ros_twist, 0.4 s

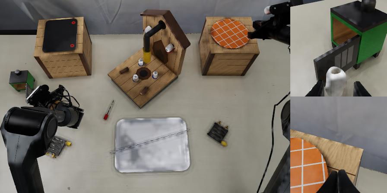R 617 -388 195, 79 30 -53, 35 -94 0, 0. L 403 414 44, 49 78 -40, 84 -53 0, 24. Camera 4 6 852, 45 0 -89, 0 -100 -1

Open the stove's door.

right_twist: {linear: {x: 0.000, y: 0.000, z: 0.000}, angular: {x: 0.00, y: 0.00, z: 0.00}}
right_gripper: {position: 0.000}
left_twist: {linear: {x: -0.085, y: 0.023, z: 0.102}, angular: {x: 0.15, y: 0.05, z: -0.36}}
left_gripper: {position: 0.020}
